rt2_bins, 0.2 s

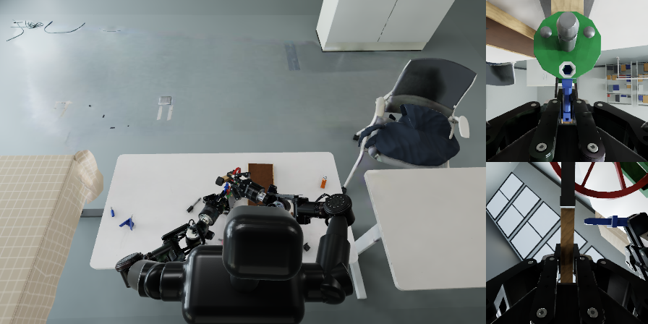R 453 63 224, 57 80 -19, -67 32 -67, 17. L 419 86 138, 87 -39 -31, 41 91 1, 10. Camera -134 13 1267, 54 -1 -84, 1 -100 2

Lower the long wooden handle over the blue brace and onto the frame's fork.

0 128 128 128 128 128 128 255 128 128 128 128 128 128 255
